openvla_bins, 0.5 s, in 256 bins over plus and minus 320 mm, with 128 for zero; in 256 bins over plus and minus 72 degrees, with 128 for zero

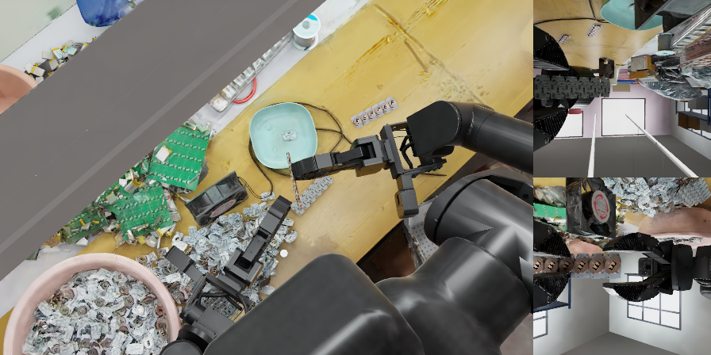R 59 -12 1023, -98 20 -5, 0 -25 -97, 16. L 29 53 1004, 53 -82 21, 0 -25 -97, 42. Camera 1168, 0 -24 -97

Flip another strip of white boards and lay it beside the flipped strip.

128 128 128 128 128 128 21 133 121 130 128 128 127 55
